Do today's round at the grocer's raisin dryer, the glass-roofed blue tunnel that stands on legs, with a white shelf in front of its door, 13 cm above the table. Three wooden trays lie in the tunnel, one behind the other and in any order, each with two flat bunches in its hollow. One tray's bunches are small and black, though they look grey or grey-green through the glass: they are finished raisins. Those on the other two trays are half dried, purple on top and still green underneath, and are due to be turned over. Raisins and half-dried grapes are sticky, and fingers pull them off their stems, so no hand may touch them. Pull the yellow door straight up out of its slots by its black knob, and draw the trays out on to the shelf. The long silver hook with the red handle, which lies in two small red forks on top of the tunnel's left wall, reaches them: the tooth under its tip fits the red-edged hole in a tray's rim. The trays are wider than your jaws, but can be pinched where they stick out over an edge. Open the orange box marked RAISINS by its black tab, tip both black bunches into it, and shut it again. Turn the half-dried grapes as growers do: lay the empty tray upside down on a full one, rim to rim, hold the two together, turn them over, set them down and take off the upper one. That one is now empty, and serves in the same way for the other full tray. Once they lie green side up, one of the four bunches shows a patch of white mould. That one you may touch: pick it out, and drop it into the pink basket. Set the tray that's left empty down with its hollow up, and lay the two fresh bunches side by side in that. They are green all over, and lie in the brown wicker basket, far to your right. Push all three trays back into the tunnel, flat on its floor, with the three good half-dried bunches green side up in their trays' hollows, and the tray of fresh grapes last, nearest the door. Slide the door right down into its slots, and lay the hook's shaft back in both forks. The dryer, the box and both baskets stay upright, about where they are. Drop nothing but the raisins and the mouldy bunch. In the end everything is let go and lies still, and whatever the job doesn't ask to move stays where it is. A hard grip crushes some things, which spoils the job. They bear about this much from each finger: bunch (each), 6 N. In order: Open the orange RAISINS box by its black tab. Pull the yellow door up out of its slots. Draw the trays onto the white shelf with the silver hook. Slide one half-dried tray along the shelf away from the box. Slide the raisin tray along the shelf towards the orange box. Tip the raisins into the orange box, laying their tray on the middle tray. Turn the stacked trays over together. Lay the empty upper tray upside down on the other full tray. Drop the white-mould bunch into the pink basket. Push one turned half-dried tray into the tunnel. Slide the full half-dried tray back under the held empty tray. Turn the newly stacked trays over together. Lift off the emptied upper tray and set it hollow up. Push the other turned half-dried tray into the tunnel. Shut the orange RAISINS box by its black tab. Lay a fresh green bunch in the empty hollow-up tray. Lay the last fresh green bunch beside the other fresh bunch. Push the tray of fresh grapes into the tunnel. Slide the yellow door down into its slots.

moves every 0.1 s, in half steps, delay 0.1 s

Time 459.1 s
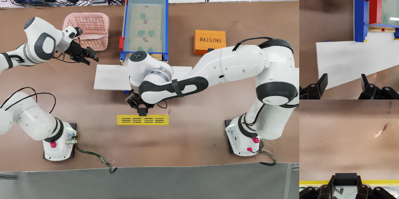C568 R486761344499596473600500499041e595653337 L421752409553585498585447496066e334652311

R502456583534504500490
R501454582534504500490
R501452582534504500490
R502450583534504500490
R502452581534504500490
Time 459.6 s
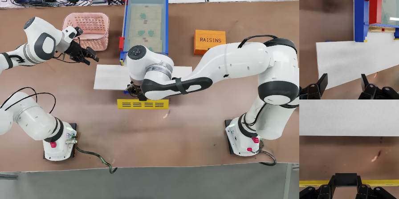C568 R486755362500600496600500499041e597652337 L421752409553585498585447496066e334652311

R502454581533504502490
R500456580533502502490
R499458581533502502490
R498464583533502502490
R497470585532502504490
